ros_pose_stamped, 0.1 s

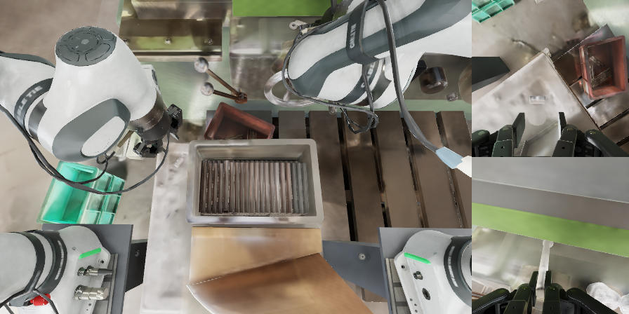R 546 -152 215, 63 16 -76, 24 -97 -1, 13. L 277 208 123, 0 -1 -100, 81 -58 1, 45. Camera 62 23 723, 29 2 -96, 1 -100 -2
right_pose: {position: {x: 0.5459, y: -0.1522, z: 0.2148}, orientation: {x: -0.930, y: -0.112, z: -0.346, w: 0.045}}
right_gripper: {position: 0.0126}
left_pose: {position: {x: 0.2770, y: 0.2079, z: 0.1230}, orientation: {x: 0.889, y: 0.458, z: -0.003, w: 0.006}}
left_gripper: {position: 0.0446}

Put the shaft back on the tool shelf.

right_pose: {position: {x: 0.5639, y: -0.1474, z: 0.1990}, orientation: {x: -0.930, y: -0.112, z: -0.347, w: 0.041}}
right_gripper: {position: 0.0003}
left_pose: {position: {x: 0.2765, y: 0.2068, z: 0.1742}, orientation: {x: 0.888, y: 0.459, z: -0.001, w: -0.003}}
left_gripper: {position: 0.0442}
